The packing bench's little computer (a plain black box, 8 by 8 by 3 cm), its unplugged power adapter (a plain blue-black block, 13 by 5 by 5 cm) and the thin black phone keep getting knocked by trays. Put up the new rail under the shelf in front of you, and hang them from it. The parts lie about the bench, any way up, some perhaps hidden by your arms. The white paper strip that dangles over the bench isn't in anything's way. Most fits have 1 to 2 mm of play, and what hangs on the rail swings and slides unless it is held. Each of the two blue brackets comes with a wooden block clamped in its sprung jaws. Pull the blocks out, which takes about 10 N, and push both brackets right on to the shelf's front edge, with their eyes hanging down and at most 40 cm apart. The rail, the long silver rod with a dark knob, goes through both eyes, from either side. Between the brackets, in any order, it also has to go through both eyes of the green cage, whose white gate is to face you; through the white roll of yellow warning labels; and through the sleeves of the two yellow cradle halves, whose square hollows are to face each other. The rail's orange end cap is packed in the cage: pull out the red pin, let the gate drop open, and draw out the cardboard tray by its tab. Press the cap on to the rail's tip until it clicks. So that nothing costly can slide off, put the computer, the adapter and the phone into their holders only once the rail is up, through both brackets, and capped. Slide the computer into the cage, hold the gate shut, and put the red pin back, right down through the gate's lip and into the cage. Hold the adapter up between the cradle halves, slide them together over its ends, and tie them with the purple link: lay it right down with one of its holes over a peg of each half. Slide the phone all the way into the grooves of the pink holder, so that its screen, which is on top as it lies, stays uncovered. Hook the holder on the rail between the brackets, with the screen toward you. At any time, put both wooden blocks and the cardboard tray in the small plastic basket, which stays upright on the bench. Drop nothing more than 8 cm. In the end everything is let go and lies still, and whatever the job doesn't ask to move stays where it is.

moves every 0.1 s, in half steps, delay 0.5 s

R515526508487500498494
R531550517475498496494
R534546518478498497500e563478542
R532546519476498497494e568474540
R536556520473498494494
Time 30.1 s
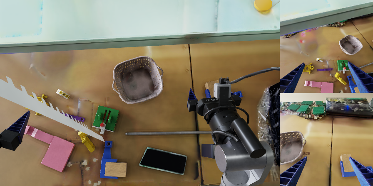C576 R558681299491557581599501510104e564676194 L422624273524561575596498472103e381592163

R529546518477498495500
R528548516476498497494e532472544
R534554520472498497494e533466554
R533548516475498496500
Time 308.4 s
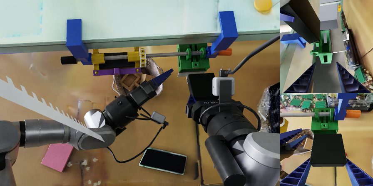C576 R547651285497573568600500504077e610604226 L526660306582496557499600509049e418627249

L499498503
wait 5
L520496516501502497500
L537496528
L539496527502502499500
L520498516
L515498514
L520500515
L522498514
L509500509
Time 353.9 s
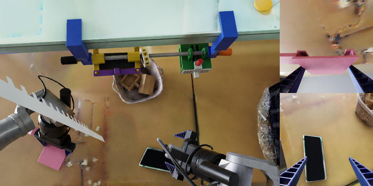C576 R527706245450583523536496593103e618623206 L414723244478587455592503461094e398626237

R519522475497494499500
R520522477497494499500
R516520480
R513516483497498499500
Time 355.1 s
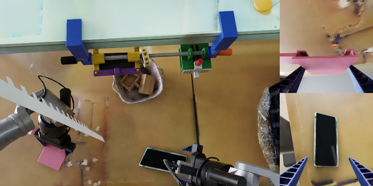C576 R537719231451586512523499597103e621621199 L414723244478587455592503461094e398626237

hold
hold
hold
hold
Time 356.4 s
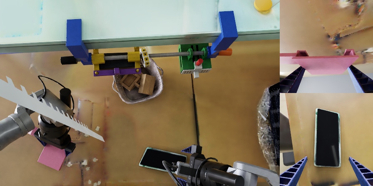C576 R537724230451586511522500598103e620624200 L414723244478587455592503461094e398626237

R499500498500498500460
R500500500500500500460
R500500500500500500460
R500500500500500500460
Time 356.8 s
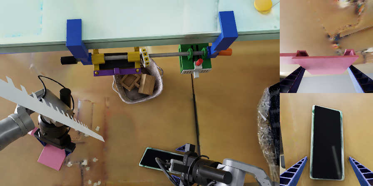C576 R534731231451587511522500598096e617633201 L414723244478587455592503461094e398626237

R499484503
R499468504
R496454514
R494452519
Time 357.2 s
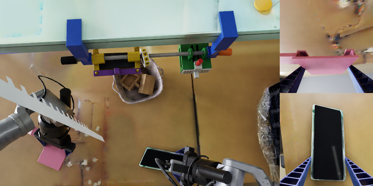C576 R534732230451587511521500598080e617633201 L414723244478587455592503461094e398626237

R494470515
R496488506
R498496501
R496496501
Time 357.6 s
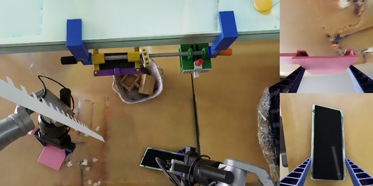C576 R535728231452587510521501598080e617630201 L414723244478587455592503461094e398626237

R494496502
R494496502
R496498501
R498498501
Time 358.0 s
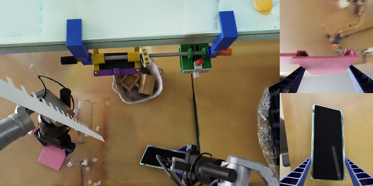C576 R535724233452587510521500598080e618627203 L414723244478587455592503461094e398626237

R498498501
R496498501
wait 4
L506490506513508496490
L515482512529516492490
R481476506490512501490 L523478513533520491490
R461456511478524503490 L527478510533522491490
R449444519477524506490 L523478513533520491490
R455446517477524506490 L525478511533520491490
R456446519476526504490 L523480511533518491490
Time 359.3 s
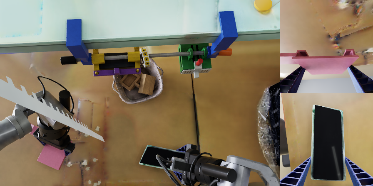C576 R534723233451587510521500598080e618628203 L414722245478590462591505458094e396623235

R453448518476526504490 L524482509533518491490
R454448520478524503490 L521486512534518493490
R456448519476524504490 L522488508531518492490
R473468515488514502490 L515494499517510494490
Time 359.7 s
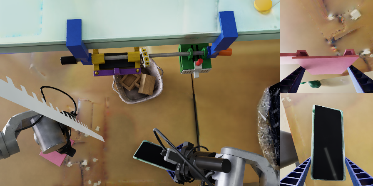C576 R527715235450587504537516591080e615629209 L418718249480597490585512448094e388615229

R474470517488516502490 L513496500518508496490
R464458512478524503490 L516492516530512494490
R472468516486514503490 L513496500515510495490
R473470513486514503490e478512522 L512496498516508497490
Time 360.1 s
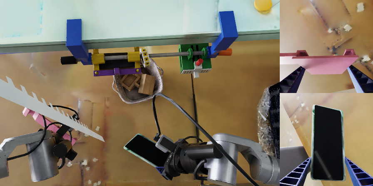C576 R517703237448586497553534578080e611631218 L422714253485597518578523442094e384611222

R462456513478524503490e472514528 L516492516530512494490
R471466514486516503490 L510500499517508494490
R473468515488514502490 L511500501518508496490
R462458513478522503490 L518492517530512494490
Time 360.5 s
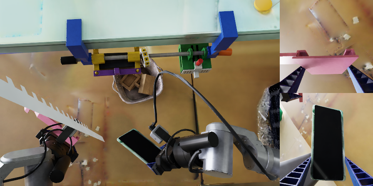C576 R510696239446584494562544565080e606631224 L424713256491593536575530441094e381610217

R470466512486514503490 L513500502515508495490
R471468514485516501490 L516500503517508494490
R460458513476524504490 L524490522531512492490
R453452518474526504490 L527498518531514492490
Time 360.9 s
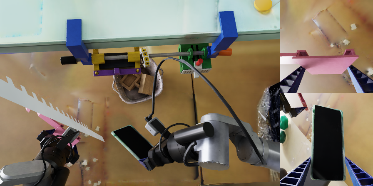C576 R504689241444582491567551554080e602633228 L426712258495587548573536442094e380611213

R455456517474528504490 L527496525531514492490
R455460517476526504490 L532496527530516490490
R455464517476526504490 L534496531530516490490
R457470516474526504490e471512514 L537496534530516490490
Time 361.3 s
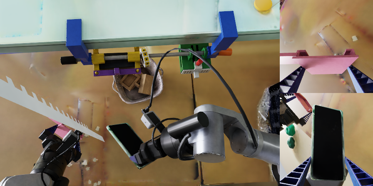C576 R497681243441580487573559533080e597632234 L431709263505574567570546445094e379615210

R458474514474526504490e472516509 L541494535530516488490
R460478513474528504490 L544492538532518487490
R458480514474528504490 L544492544532518489490
R463482515476524504490 L539494542528514491490
